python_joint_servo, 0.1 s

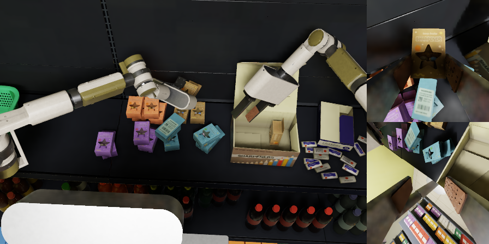R joints -10 65 -40 124 90 -9, 573 -229 199, -27 55 -79, 27 -75 -61, 56. L joints 13 92 -52 123 -50 143, 676 -44 145, 55 -28 -78, -47 -88 -1, 49. Camera -61 -82 1083, 56 3 -83, 5 -100 0
right.servo_j([-0.166, 1.136, -0.696, 2.167, 1.563, -0.162])
right.gripper.move(0.056)
left.servo_j([0.227, 1.612, -0.911, 2.153, -0.872, 2.498])
left.gripper.move(0.049)

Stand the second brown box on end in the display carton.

right.servo_j([-0.169, 1.166, -0.629, 2.333, 1.600, -0.309])
left.gripper.move(0.046)
